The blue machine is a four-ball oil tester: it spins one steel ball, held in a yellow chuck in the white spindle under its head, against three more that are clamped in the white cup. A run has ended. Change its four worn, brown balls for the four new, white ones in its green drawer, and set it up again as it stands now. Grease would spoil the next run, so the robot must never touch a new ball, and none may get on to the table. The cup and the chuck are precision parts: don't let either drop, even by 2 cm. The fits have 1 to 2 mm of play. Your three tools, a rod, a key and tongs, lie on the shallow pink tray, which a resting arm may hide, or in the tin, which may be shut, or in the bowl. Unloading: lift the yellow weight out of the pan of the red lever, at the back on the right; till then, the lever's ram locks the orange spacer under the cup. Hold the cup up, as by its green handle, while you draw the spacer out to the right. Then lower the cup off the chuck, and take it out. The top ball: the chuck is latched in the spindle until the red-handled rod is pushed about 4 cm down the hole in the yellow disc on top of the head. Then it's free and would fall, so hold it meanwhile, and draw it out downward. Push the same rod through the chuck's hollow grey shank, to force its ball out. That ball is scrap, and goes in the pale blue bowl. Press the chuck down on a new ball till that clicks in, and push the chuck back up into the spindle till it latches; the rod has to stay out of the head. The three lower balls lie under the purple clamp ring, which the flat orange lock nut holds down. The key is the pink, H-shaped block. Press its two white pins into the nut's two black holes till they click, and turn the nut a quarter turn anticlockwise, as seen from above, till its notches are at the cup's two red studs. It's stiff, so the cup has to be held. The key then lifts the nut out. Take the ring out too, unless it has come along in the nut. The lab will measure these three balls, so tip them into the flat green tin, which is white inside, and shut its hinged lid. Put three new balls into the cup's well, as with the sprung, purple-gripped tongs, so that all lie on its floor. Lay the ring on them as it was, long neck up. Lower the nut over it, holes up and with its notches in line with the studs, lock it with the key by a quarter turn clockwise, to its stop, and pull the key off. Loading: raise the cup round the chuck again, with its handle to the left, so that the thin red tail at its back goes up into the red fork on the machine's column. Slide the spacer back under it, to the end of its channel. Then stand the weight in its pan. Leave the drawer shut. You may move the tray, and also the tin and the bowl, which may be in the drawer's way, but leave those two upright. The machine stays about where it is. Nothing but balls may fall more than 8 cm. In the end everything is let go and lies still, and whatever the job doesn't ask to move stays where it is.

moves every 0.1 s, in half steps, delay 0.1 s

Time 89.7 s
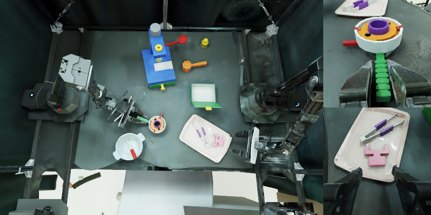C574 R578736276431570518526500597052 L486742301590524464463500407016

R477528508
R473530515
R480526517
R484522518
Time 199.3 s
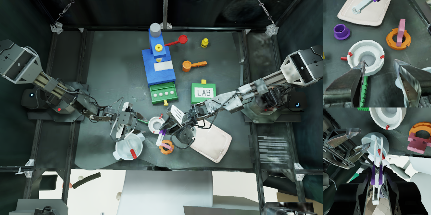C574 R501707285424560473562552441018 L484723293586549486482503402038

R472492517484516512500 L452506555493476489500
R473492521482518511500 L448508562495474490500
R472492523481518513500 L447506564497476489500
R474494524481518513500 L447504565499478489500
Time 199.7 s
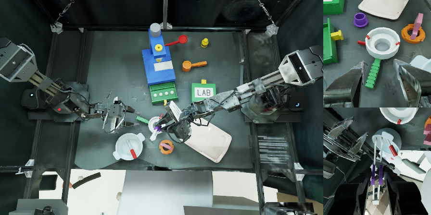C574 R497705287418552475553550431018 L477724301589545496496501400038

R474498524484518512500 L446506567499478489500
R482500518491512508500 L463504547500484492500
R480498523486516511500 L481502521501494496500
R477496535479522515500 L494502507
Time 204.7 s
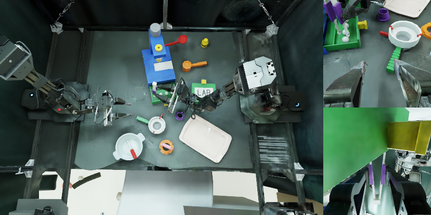C574 R493723335406497533467499406027 L468725311592539507507500400038

R501518498
R501518498
R501516498
R501518498
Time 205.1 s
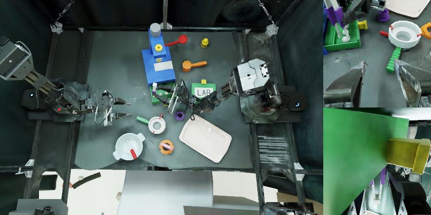C574 R493726335406496533467499406027 L468725311592539507507500400038

R501518498
R501516496
R501510498
R502508499
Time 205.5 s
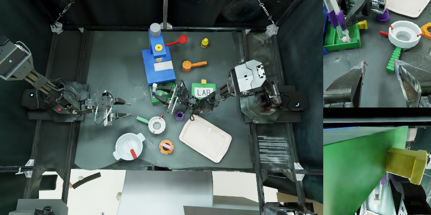C574 R493727335406496533467499406027 L468725311592539507507500400038

R502508499
R501506498
R501506498
R501504498
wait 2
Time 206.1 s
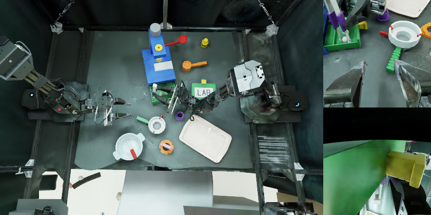C574 R493728335406496533467499406027 L468725311592539507507500400038

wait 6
R500500500500500500489
R500500500500500500489
R500500500500500500492
R501500498500500500492
R500500500500500500492
hold
hold
hold
hold
R501486498
R500468500
R501456498
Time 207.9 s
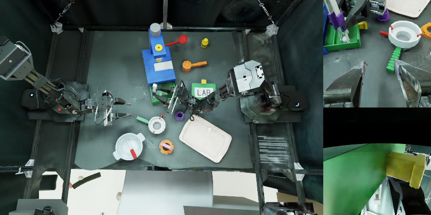C574 R492727335406496533467498406024 L468725311592539507507500400038

R502448499
R504464501
R504480499
R506492502
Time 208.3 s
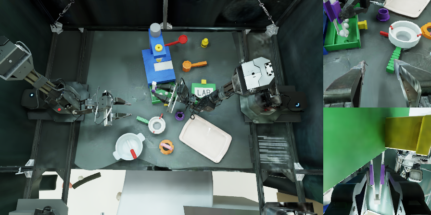C574 R492722335406496533467498406024 L468725311592539507507500400038

R506492500
R504490499
R506492502
R504494499
R502494499
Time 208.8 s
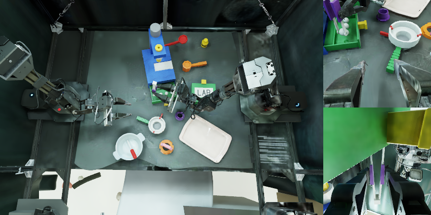C574 R493721335406496533467498406024 L468725311592539507507500400038

hold
hold
hold
hold
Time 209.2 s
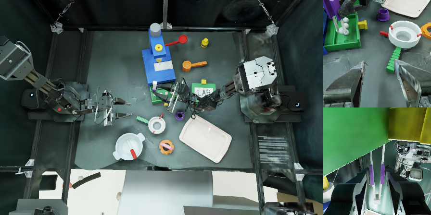C574 R493721335406496533467498406024 L468725311592539507507500400038

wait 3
R500488473
R502478444
R503478442
R503486436
R503492436
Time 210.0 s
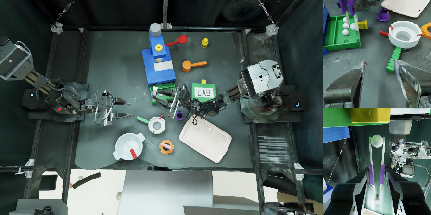C574 R494718326406496533467499406024 L468725311592539507507500400038

R500490423
R498488437
R498486443
R497488449
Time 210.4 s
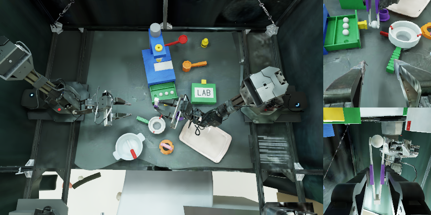C574 R495718314406497533467500405024 L468725311592539507507500400038

R498488445
R497490449
R496494459
R494496473
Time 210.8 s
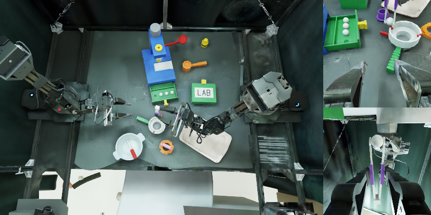C574 R496716306406497533467499405024 L468725311592539507507500400038

R494504479
R494512484
R494518484
R494516484
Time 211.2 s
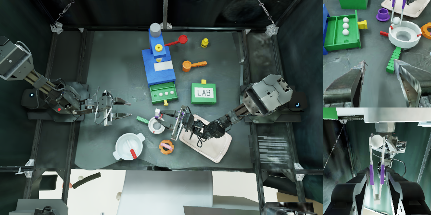C574 R496716302406496533467499406024 L468725311592539507507500400038

R494516486
R494516484
R493514488
R495510490
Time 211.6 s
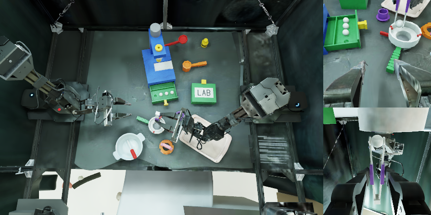C574 R496718301406496533467499406024 L468725311592539507507500400038

R493506494
R494506498
R495506496
R494506498
R495504496
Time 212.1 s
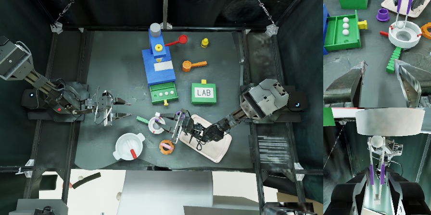C574 R495719300406496533467499406024 L468725311592539507507500400038

hold
hold
hold
hold
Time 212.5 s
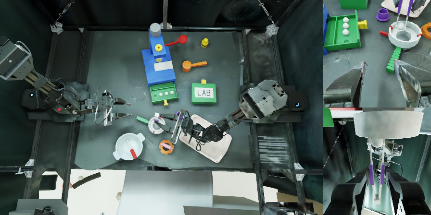C574 R495719300406496533467499406024 L468725311592539507507500400038

R499508502
R501516504
R501516504
R500514506
R500514506
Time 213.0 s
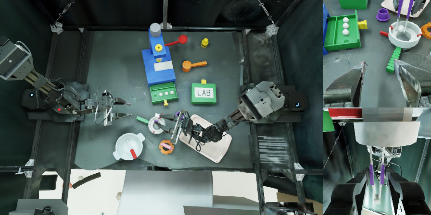C574 R495721300406496533467499405024 L468725311592539507507500400038

R500514508
R499512504
R498514506
R498508508
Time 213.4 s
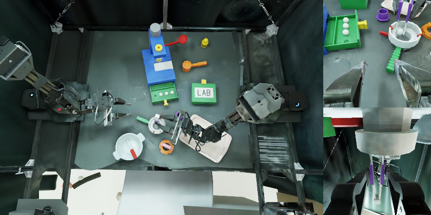C574 R495724300405496532468499405024 L468725311592539507507500400038

R498504506
R500500508
R498498506
R500500506
R500502506
R501502504
R499500504498502499514
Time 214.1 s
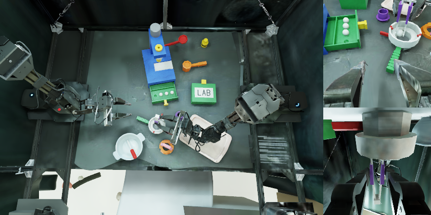C574 R495724300406496533468499405024 L468725311592539507507500400038

R501500504
R499502502501502498496
R500500500500500500489
R500498500500500500493
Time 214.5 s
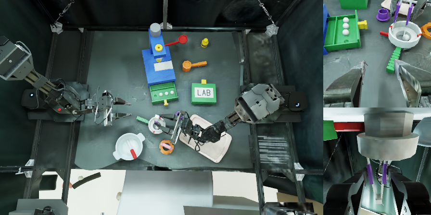C574 R495725300406496533467498406030 L468725311592539507507500400038

hold
hold
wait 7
R500478500
R500454500
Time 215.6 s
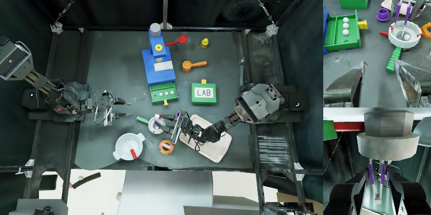C574 R495724300406497533467499406027 L468725311592539507507500400038

R504448520
R508454542
R511476568
R513490583
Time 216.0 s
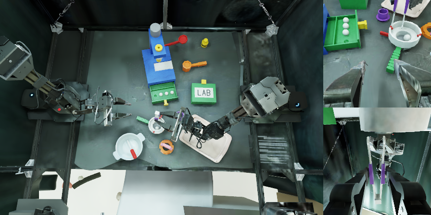C574 R496717305406496533467499405027 L468725311592539507507500400038

R513498581
R513498581
R513498581500500500500
R514500579
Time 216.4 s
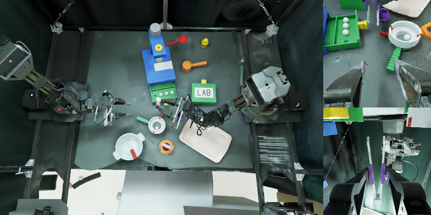C574 R497717319406497533467499406027 L468725311592539507507500400038

R514502573
R513504562
R511502553498500499500
R510500545
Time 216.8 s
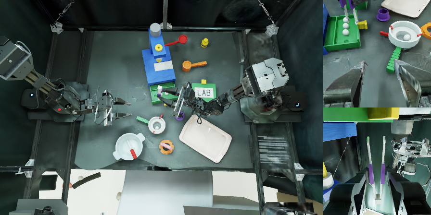C574 R498717330406497533467499406027 L468725311592539507507500400038

R509502532
R507510519
R505516510
R507520506
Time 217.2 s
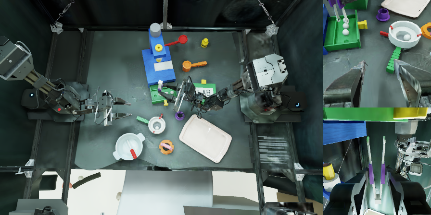C574 R499717335406496533467498406027 L468725311592539507507500400038

R507528506
R506528508
R504528507
R505524506
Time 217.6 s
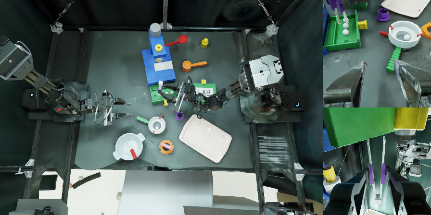C574 R499720335406497533467498406027 L468725311592539507507500400038

R505518506
R503512505
R501508504
R503508505
